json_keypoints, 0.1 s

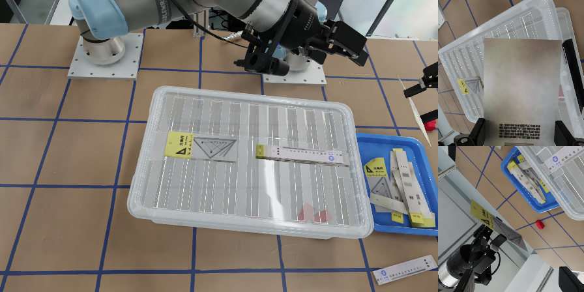R 489 260 476, 2 85 -52, -68 -37 -64, 87. L 512 456 375, 2 -67 -75, 41 69 -60, 73. Camera 870 7 830, -49 6 -87, 2 100 6
{"right": {"points": [487.2, 157.4, 538.9, 525.8, 279.8, 510.5, 453.2, 239.7, 442.3]}, "left": {"points": [509.2, 536.1, 464.1, 531.0, 488.1, 346.6, 492.8, 424.2, 402.6]}}

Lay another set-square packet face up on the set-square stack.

{"right": {"points": [478.8, 182.3, 527.6, 530.7, 296.3, 487.4, 428.3, 281.4, 457.4]}, "left": {"points": [483.7, 478.5, 452.3, 519.8, 398.4, 361.0, 456.2, 366.2, 400.5]}}
